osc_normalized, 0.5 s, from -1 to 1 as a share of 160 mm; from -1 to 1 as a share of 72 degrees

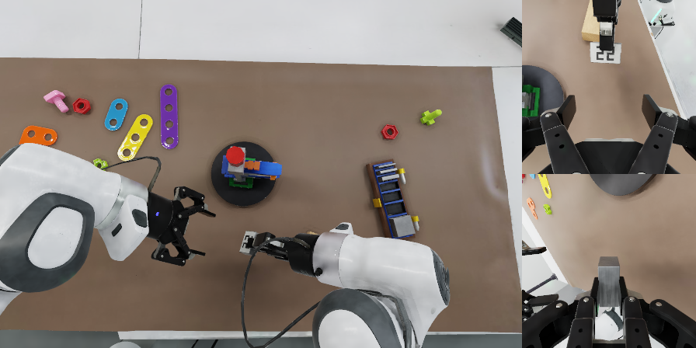R 394 8 171, 4 73 -69, -39 -62 -68, 23. L 419 112 196, -30 -61 -74, -96 21 21, 79. Camera 459 9 765, 16 -2 -99, 0 -100 2

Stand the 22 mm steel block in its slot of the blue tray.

[0.199, -0.682, -0.079, -0.166, 0.135, -0.164, 1.00, -0.047, 0.726, 0.051, 0.111, -0.101, 0.031, -0.81]
